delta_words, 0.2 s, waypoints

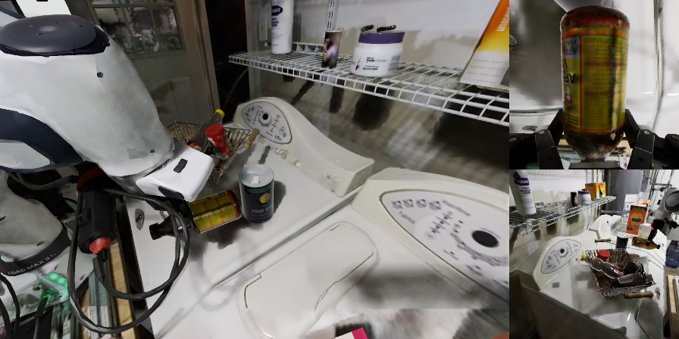R -149 335 275, 1 97 26, 44 23 -87, 70. Camera 440, -3 61 79, 100 4 0

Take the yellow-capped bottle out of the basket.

R right 4 down 34 away 3 tipaway 1 ccw 3 tipright 2 close 40
